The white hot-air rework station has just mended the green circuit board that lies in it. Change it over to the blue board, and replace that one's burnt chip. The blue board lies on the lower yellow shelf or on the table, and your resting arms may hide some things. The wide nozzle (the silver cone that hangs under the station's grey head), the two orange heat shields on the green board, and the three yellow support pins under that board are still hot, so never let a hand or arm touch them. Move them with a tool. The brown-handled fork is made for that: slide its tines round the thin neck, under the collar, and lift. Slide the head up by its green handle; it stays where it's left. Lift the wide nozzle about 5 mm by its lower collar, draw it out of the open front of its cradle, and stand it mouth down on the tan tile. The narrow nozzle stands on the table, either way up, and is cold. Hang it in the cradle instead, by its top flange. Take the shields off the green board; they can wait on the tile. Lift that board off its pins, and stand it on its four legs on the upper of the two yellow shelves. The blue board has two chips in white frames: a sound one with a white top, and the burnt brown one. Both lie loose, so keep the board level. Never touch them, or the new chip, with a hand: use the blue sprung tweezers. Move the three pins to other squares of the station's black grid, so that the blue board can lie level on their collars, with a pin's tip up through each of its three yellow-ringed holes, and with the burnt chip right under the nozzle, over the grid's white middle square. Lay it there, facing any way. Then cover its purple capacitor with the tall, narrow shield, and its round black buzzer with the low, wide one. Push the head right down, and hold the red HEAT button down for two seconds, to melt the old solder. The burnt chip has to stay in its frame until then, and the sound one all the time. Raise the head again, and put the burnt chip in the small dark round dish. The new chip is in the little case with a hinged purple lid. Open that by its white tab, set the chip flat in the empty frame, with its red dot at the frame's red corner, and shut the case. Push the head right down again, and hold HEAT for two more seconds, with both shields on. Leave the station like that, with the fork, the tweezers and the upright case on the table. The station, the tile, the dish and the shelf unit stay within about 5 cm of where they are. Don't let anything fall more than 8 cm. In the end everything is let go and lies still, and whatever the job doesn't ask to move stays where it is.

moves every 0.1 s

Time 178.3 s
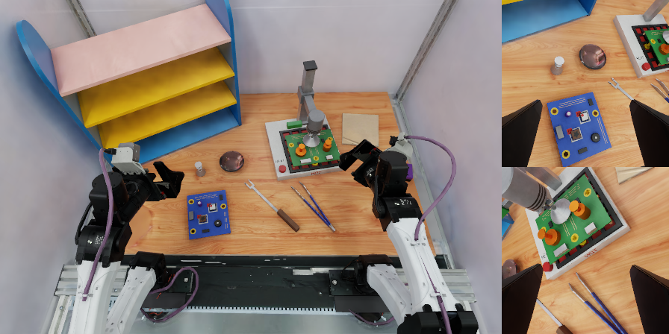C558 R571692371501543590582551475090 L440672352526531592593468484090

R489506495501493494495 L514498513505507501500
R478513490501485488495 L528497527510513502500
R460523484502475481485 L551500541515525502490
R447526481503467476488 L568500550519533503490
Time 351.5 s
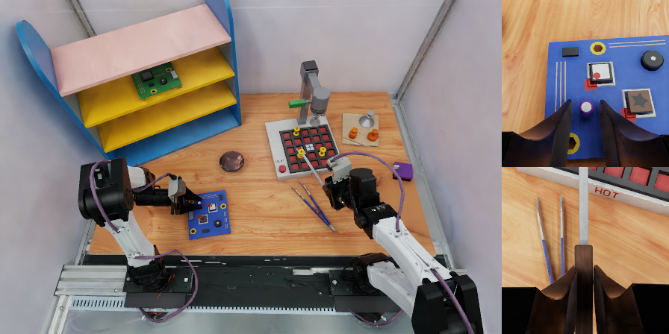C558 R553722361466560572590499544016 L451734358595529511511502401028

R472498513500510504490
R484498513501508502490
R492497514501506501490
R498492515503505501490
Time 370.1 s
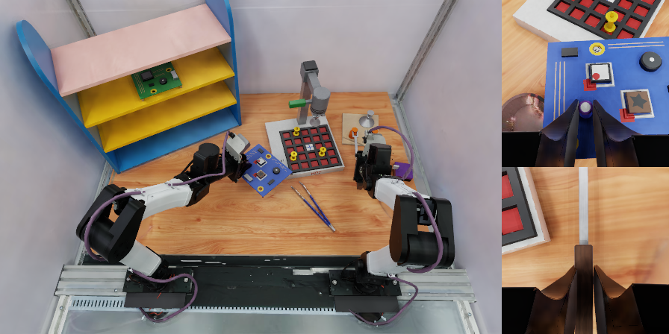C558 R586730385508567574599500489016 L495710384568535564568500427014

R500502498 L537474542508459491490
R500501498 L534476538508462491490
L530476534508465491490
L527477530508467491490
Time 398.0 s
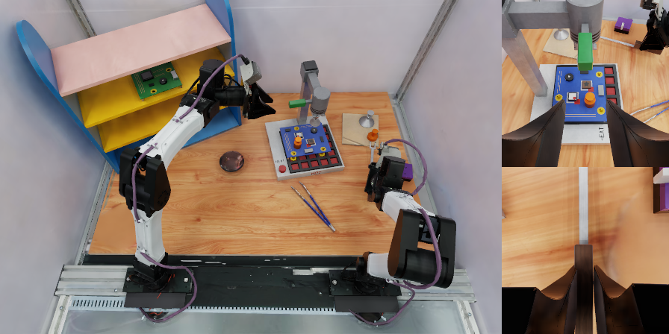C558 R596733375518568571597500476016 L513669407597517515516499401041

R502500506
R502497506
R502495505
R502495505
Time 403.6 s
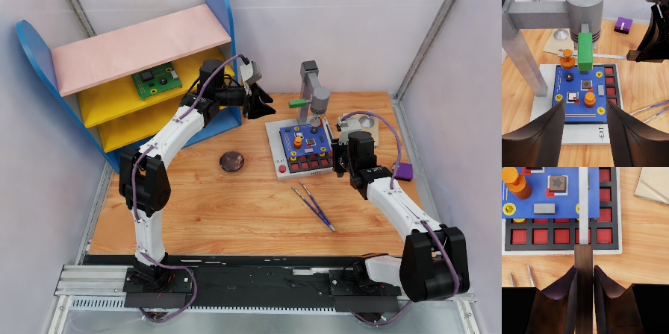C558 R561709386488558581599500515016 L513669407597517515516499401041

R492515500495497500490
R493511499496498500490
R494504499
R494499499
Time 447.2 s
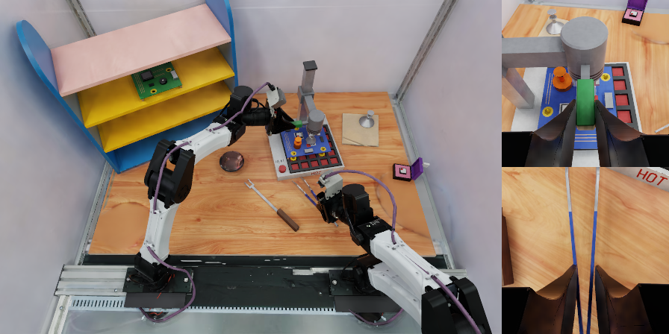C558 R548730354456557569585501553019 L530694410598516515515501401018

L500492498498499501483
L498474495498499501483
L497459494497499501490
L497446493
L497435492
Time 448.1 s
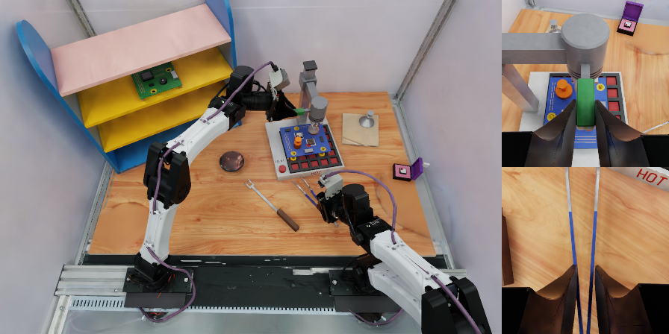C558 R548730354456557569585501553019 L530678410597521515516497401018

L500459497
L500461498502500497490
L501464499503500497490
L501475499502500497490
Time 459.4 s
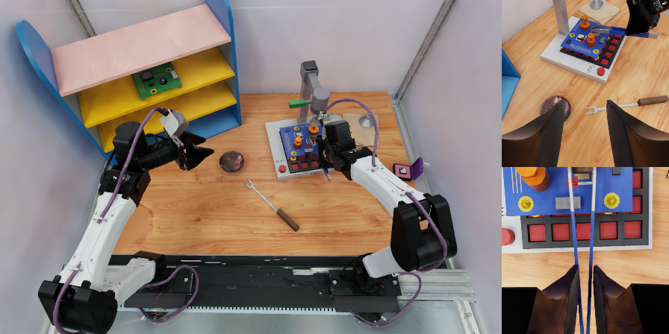C558 R552713388490572569599502513016 L468663368582517555556499417042

R500494499
R500494499
R500495499
R500496499
R500498499
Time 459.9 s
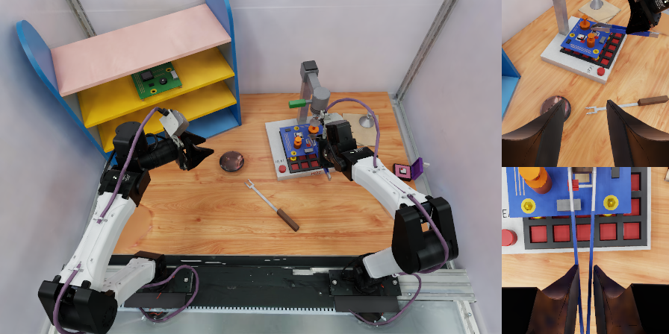C558 R552712388489571570599502513016 L468663368582517555556499417042

hold
hold
hold
hold
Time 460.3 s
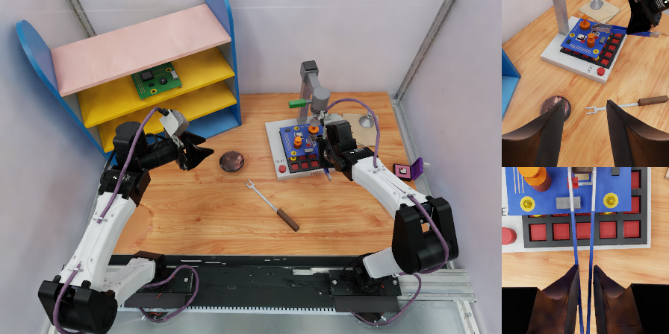C558 R552712387489571569599502513016 L468663368582517555556499417042

hold
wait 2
R499495490499499499500
R499490478497498499500
R503494461496499499500
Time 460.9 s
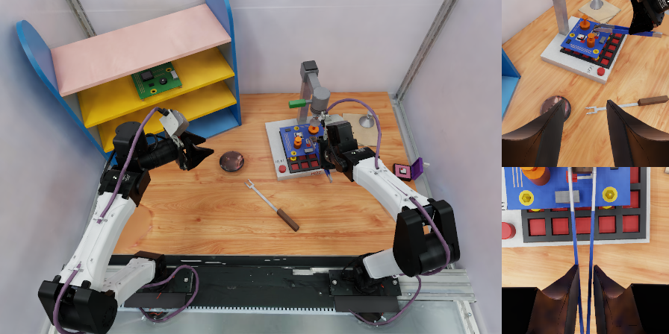C558 R552711386490572568599502513016 L468663368582517555556499417042

R507499448495500499500
R499506447494497498500
R493513450492493497500
R467512471491483495500
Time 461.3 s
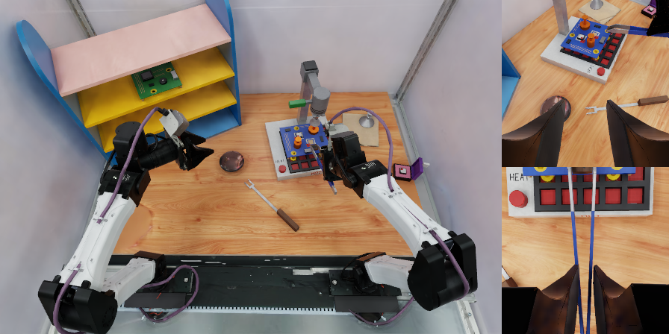C558 R552706373487572568599504516016 L468663368582517555556499417042

R446511487489474494500
R428511497489468493500
R419506506491466493500
R416507510493468495500
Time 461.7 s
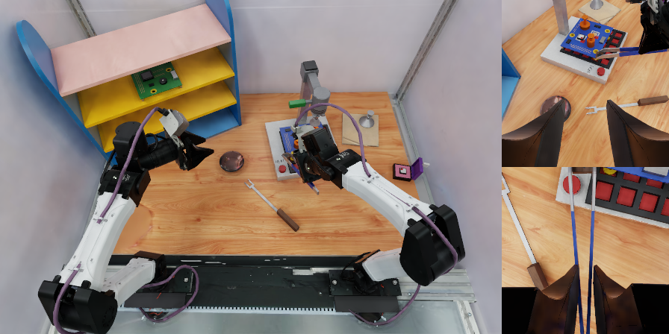C558 R531708371473579555591501542016 L468663368582517555556499417042

R416510513494471495500
R418516518495477495500
R421521520496481495500
R430523519497485496500
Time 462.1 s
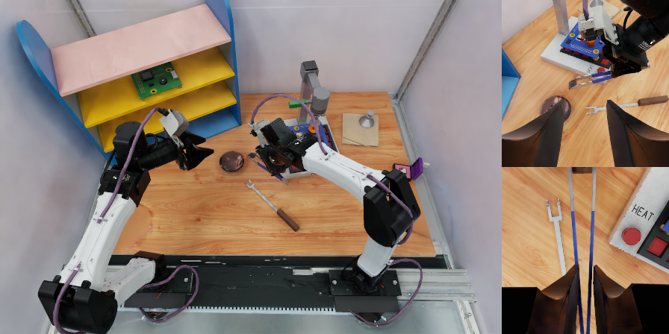C558 R506712378465582545580501560016 L468663368582517555556499417042

R439521519498488497500
R456517517501491500500
R468514516503493502500
R484515506502495501500
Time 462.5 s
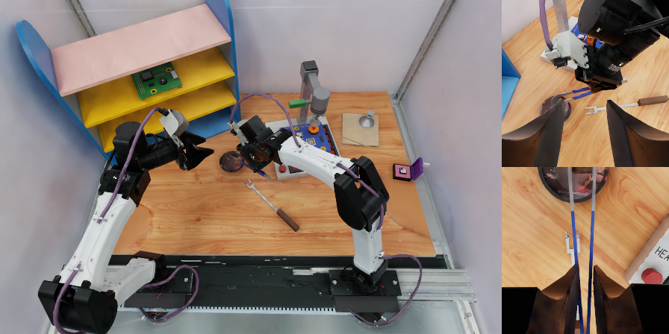C558 R494717384463583542577501564016 L468663368582517555556499417042

R490516501501495500500
R492514499501495500500
R493514498500495499500
R495515496499496498500
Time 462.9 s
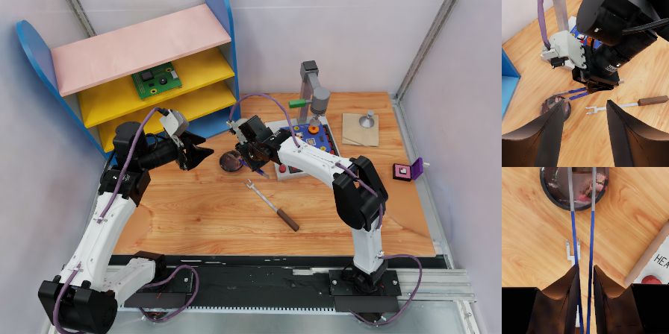C558 R493717385462581544576501565016 L468663368582517555556499417042

R496516495499496498500
R495516495499496498500
R496516495499496498500
R496515495498496498500
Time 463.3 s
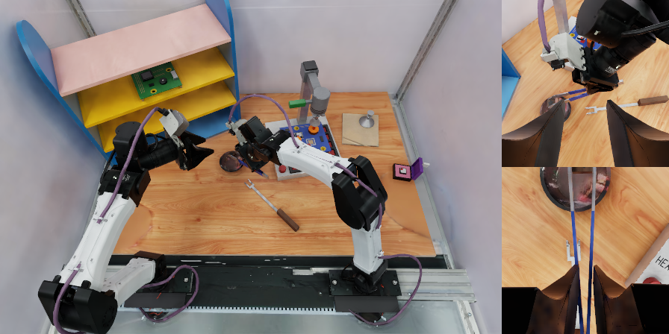C558 R492718385462582543576501566016 L468663368582517555556499417042

R497512496498497498500
R498506498
hold
R500497500
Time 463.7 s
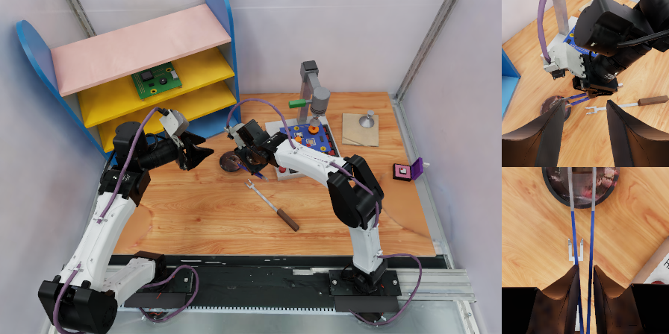C558 R492721384462583541574500567016 L468663368582517555556499417042

R500497500
R500497500
R500497500
R500497500
R500497500
R500497500
R500497500
R500497500
R499501501501500501500
R497504502502500502500
R497510502
R498514501
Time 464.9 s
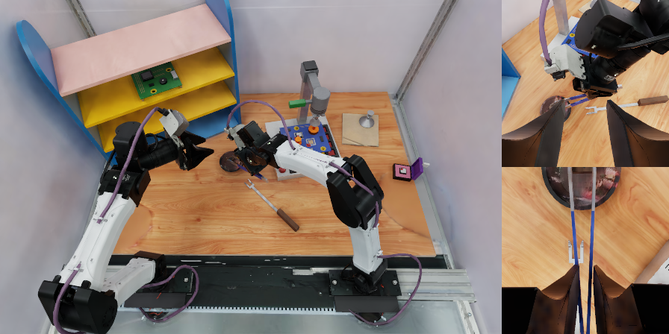C558 R492723384462582542574500567016 L468663368582517555556499417042

R499514499501499500500
R500513499
R500510499
R500508500
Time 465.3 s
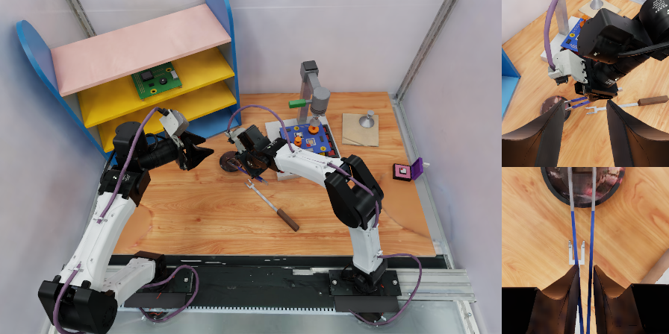C558 R492726383461582542574500568016 L468663368582517555556499417042

R500504501500500500509
R500502502
R500503501
R500503501
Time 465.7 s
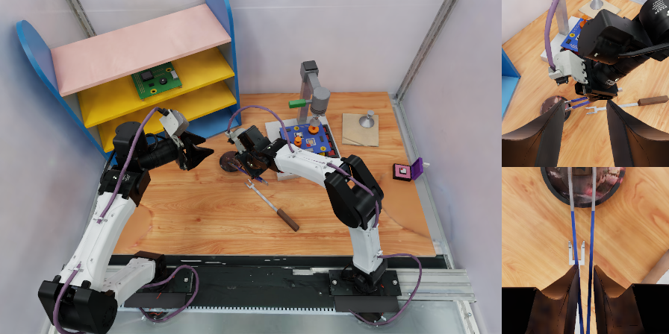C558 R492726383461582542574500568016 L468663368582517555556499417042

R500503501
R500503501
R501503500
R501503500
R501503500
R501503500
R501503500
R501503500
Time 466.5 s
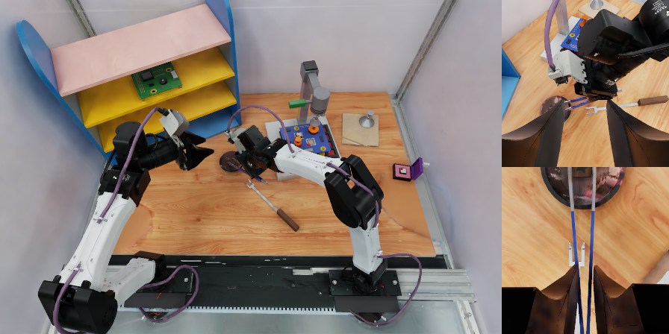C558 R491726383461582542574500568016 L468663368582517555556499417042

R501503500
R501502500
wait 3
R501478500501500501500
R501456501502500502500
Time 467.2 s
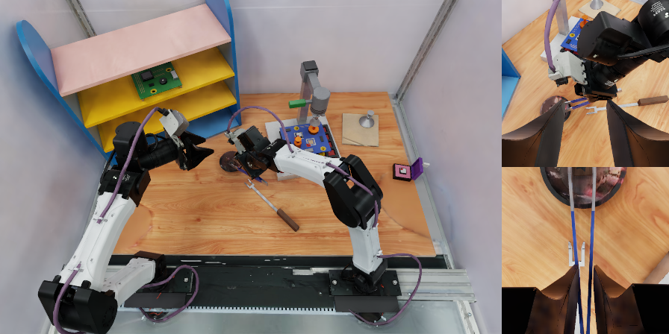C558 R492727383462583541573500568016 L468663368582517555556499417042

R507453498503503501500
R512449497504506501500
R528452499507511503500
R541454502510516504500
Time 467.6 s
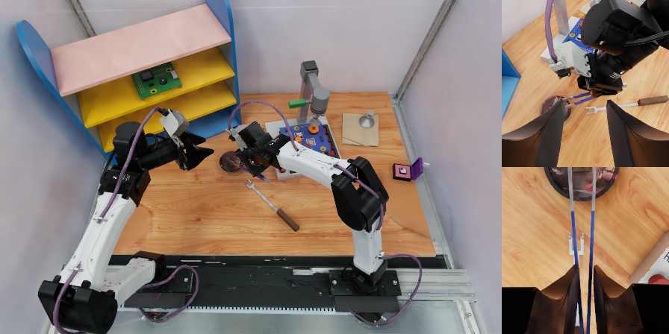C558 R494719381462582542574500567016 L468663368582517555556499417042

R557461497510520504500
R565466493511522503500
R574466488512525503500
R580465483513527503500
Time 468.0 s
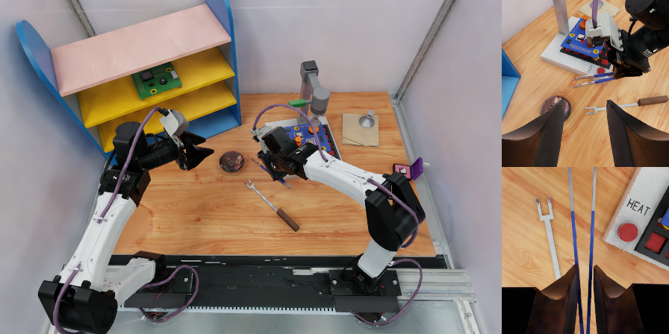C558 R514714375470580552584496554016 L468663368582517555556499417042

R582465484515529504500
R583467488517531505500
R582476496519534505500
R582484501520536505500
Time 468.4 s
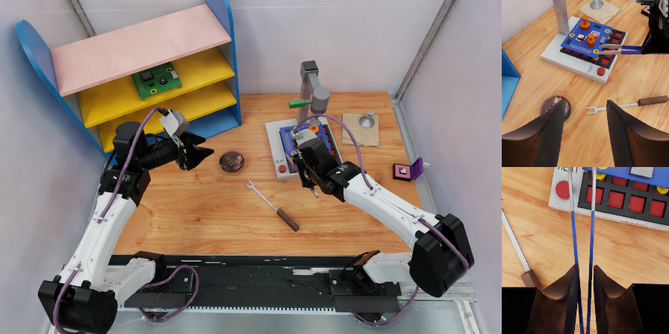C558 R535708369481572567594494534016 L468663368582517555556499417042

R581493509521539505500
R580498515523541506500
R579501520525543507500
R578503523527544507500
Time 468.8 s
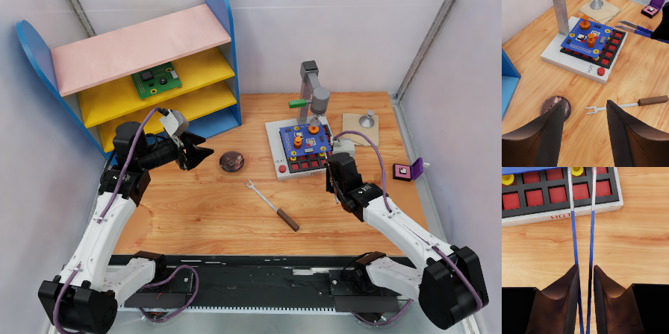C558 R562713370509560580600493494016 L468663368582517555556499417042

R578509523526544506500
R578514522524543504500
R569512518522538503500
R560509515519533502500
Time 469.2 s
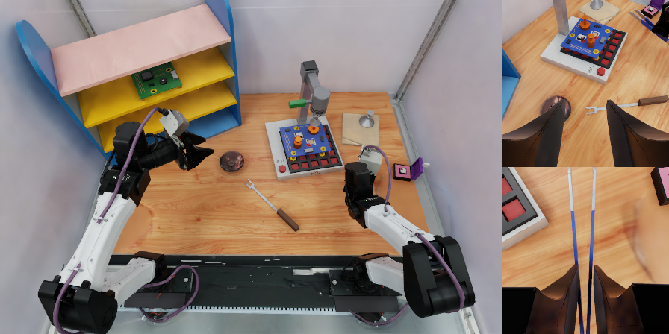C558 R584725373538551577590496458016 L468663368582517555556499417042

R542503513518524502500
R531502513517518502500
R520507510513513501500
R513511506509509501500
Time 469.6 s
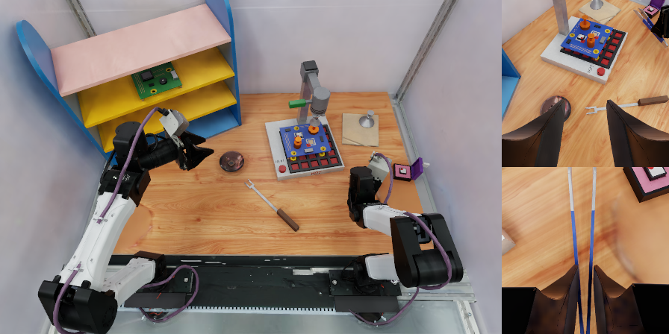C558 R591732374548546574584499446016 L468663368582517555556499417042

R509508506508507500500
R508504505508507500500
R508503505508506500500
R508503504507506500500
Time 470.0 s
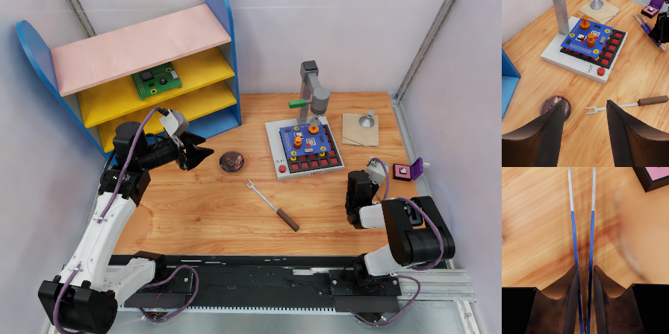C558 R591737374548546575584500446016 L468663368582517555556499417042

R508505501505506500500
R508507499503506500500
R506503500503505500500
R502501500502503500500
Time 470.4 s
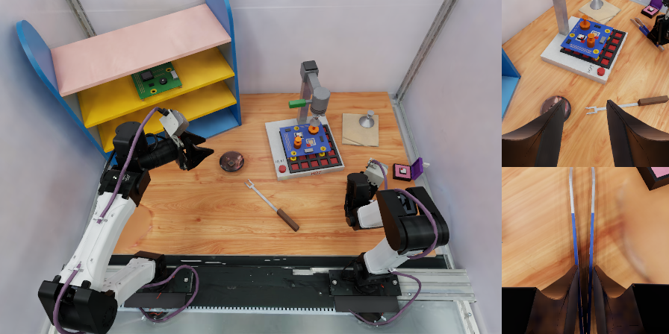C558 R591739375549544575584501445016 L468663368582517555556499417042

R502501498
R503501497
R504501496500504500500
R504501496500503500500
R504501496500503500500
R504501497500503500500
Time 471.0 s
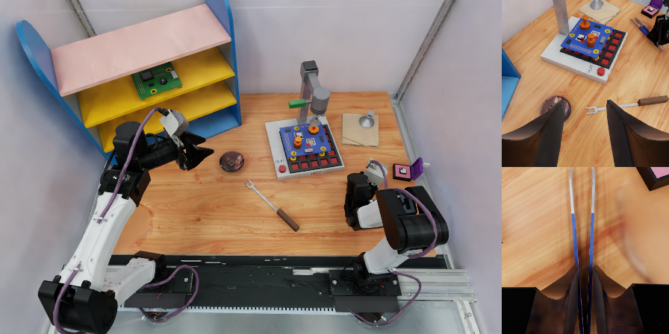C558 R591739375549543576584501445016 L468663368582517555556499417042

R504501497500503500500
R504501497500503500500
R504501497499503500500
R503501497
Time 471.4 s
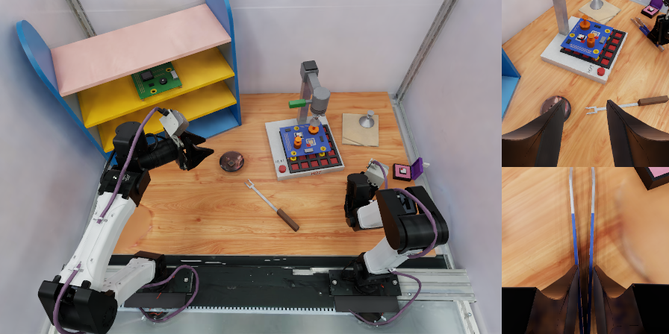C558 R592739375550543575583502444016 L468663368582517555556499417042

R502501498
R501501498
hold
hold
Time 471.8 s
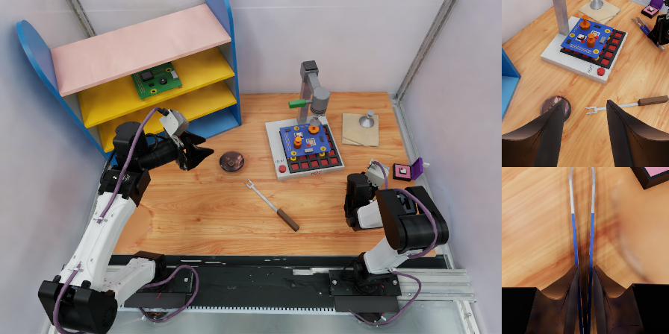C558 R592739375551543574582502443016 L468663368582517555556499417042

R499503498498499499514
R498505497497499499511
R498504498498499500507
R498502499
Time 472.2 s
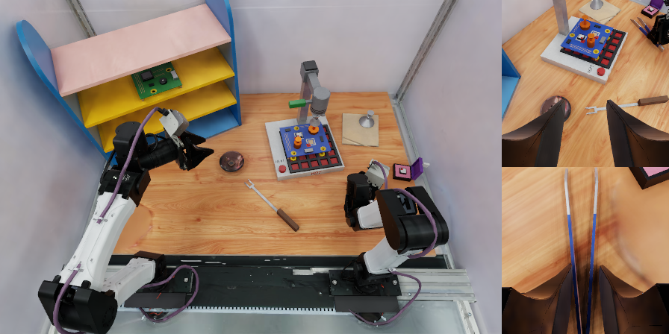C558 R592739375551543574582502442028 L468663368582517555556499417042

R498502500
R498502500
R498502500499499500489
R498502500499499500489
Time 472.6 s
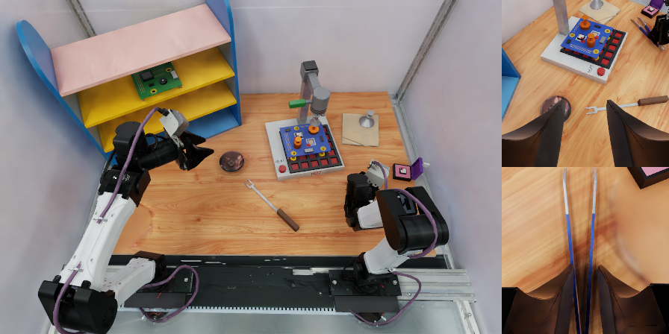C558 R593739374552543574581501442025 L468663368582517555556499417042

R497502501499498500492
R496502502
R496502502
R496502502
R496502502
R496502501
R496502501
R497502501
R498489501498500501500
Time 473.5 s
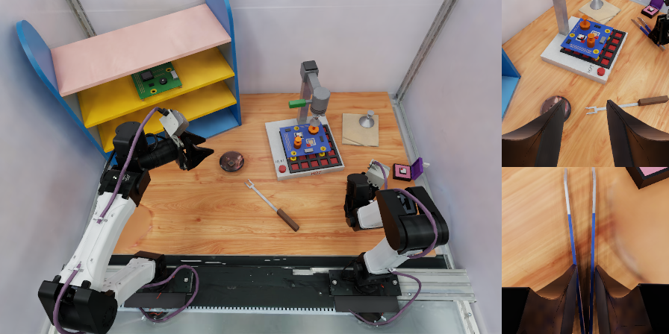C558 R593739374553543573581501442019 L468663368582517555556499417042

R499476500497501501500
R503462500498508503500
R508451501503516504500
R512456508505525506500
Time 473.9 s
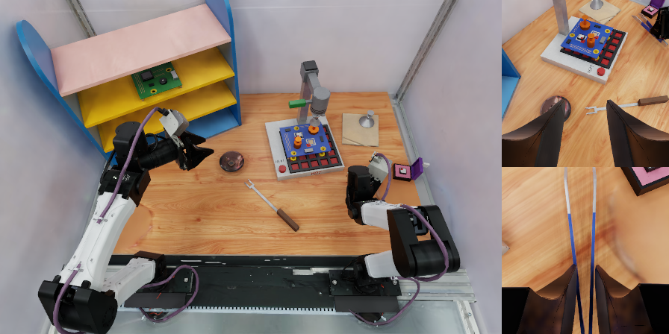C558 R592731375552548570580502440019 L468663368582517555556499417042

R516468508503532506500
R518476508502536506500
R518477507502537506500
R520474506504537505500
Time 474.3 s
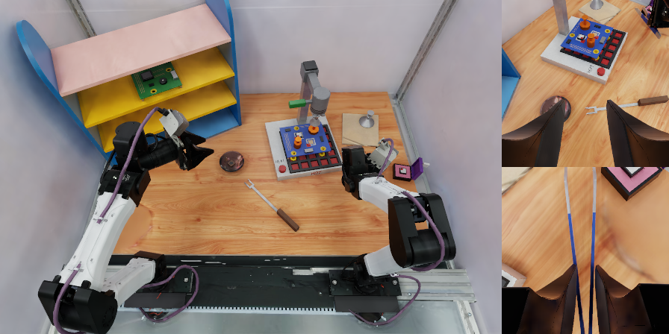C558 R593727380563554556564505423019 L468663368582517555556499417042

R524470505505538504500
R524469505505538503500
R524468504504537502500
R523468503504536501500
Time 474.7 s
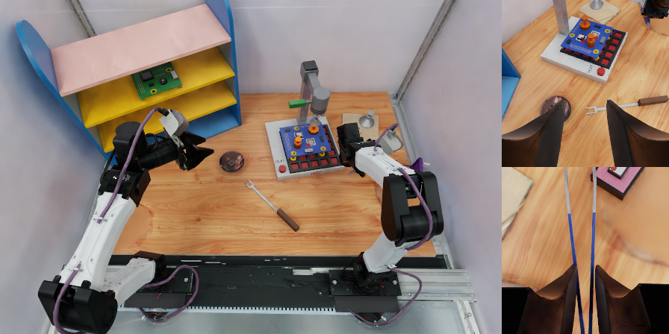C558 R594721387571561534535510407019 L468663368582517555556499417042

R524467502503535500500
R523469501503533501500
R521471501502531502500
R518475501502530501500
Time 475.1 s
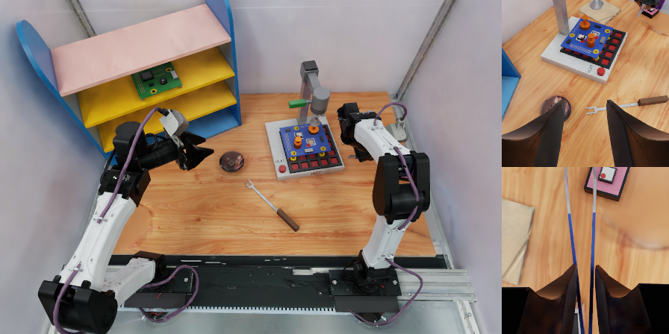C558 R597715392574566514508513401019 L468663368582517555556499417042

R515479502502528502500
R510490503502525502500
R507498503502522502500
R511507501500516500500
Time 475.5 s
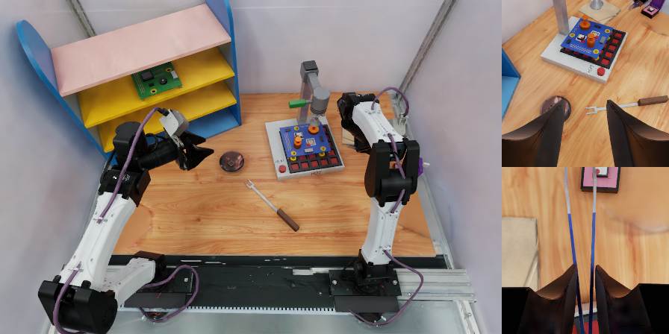C558 R597715396572569499487513402019 L468663368582517555556499417042

R516513502498511498500
R518515497496506497500
R517513495495503496500
R514503496498502496500
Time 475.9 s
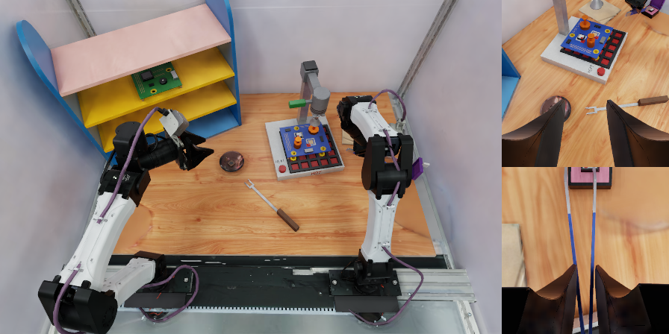C558 R598723396571570491481506402019 L468663368582517555556499417042

R511497497500501496500
R511495498500501496500
R511495498500501496500
R511494497500501496500
R511494497500501496500
R511495498500501496500
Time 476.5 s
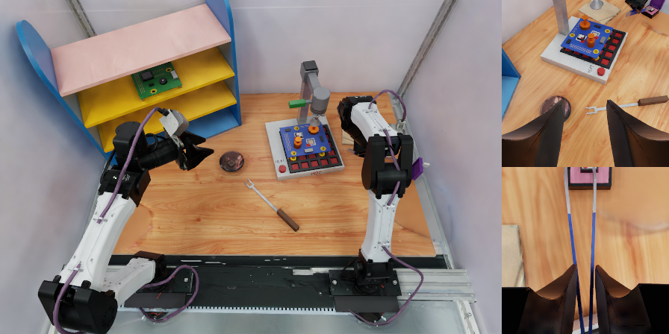C558 R599723396571570490481506402019 L468663368582517555556499417042

R510494498500501496500
R507495498500500496500
R505495499500500497500
R503496499
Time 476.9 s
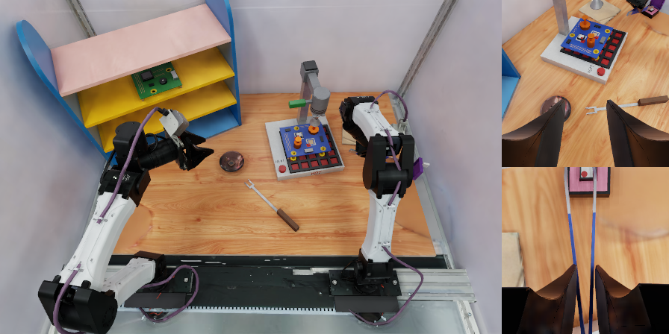C558 R601723395572568490480506402019 L468663368582517555556499417042

R501496500
R501496500
R500497500
R500497500
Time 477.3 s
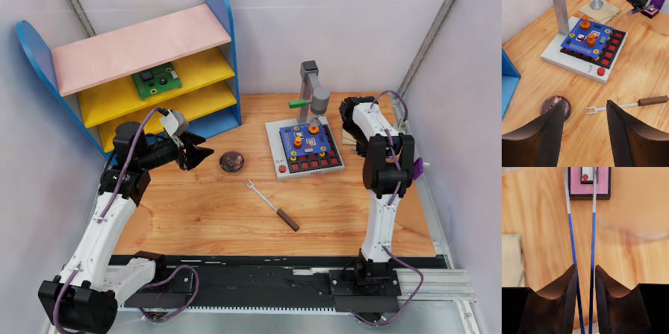C558 R601722395573567490480506402019 L468663368582517555556499417042

R499497500
R499497500
R499498500
R499498501
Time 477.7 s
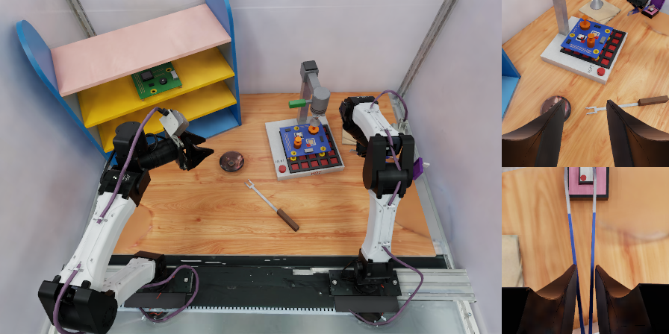C558 R601722395573567489480506402019 L468663368582517555556499417042

R499498502
R499498502
R499498502
R501502500500500500500
R502506497498499500500
R502508496
R503510495497500500500
R503509495497500500500
R503507497
R502507497
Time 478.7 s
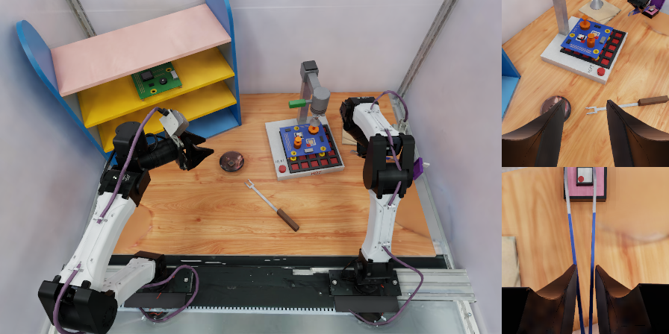C558 R602723394573567488480505402019 L468663368582517555556499417042

R501507497
R501507497
R501507497
R501507498
R501506498
R501505500
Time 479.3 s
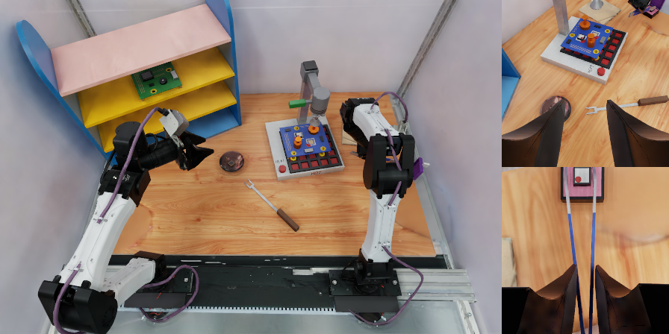C558 R602724393573567487480504402019 L468663368582517555556499417042

R500504500
R500503501
R500502501
hold
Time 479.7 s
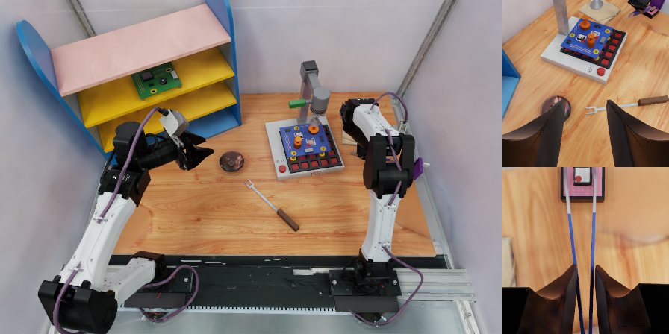C558 R602724393573567488480504402019 L468663368582517555556499417042

hold
hold
hold
hold
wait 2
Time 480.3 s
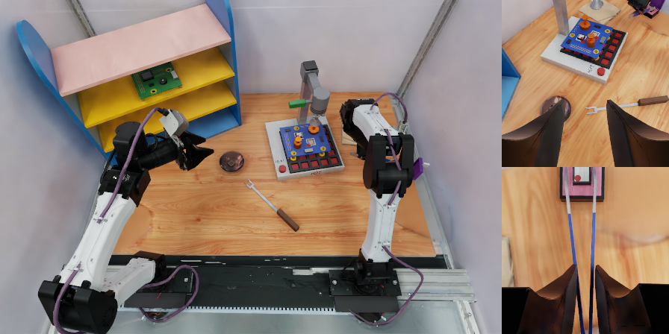C558 R602725393573567487480503402019 L468663368582517555556499417042

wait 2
R500503500499500500500
R500506499
R500508499498500500500
R500508499
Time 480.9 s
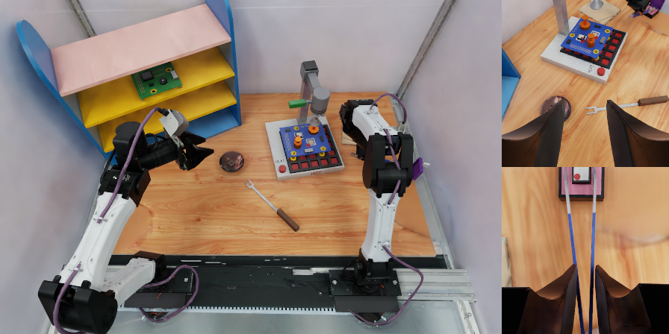C558 R602726393573567486480502402019 L468663368582517555556499417042

R500506499
R500504499
R500503499
R500503498
R500503498
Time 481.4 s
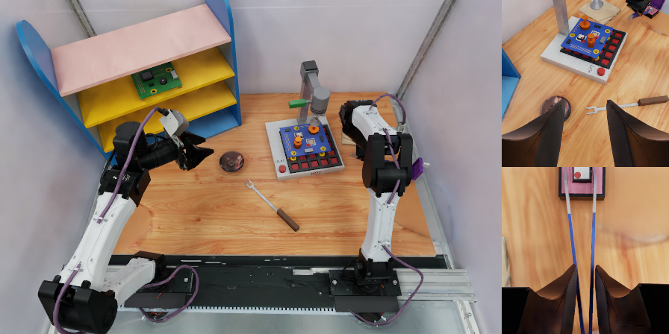C558 R602727394573567486480502402019 L468663368582517555556499417042

R500502498
R500502498
hold
hold
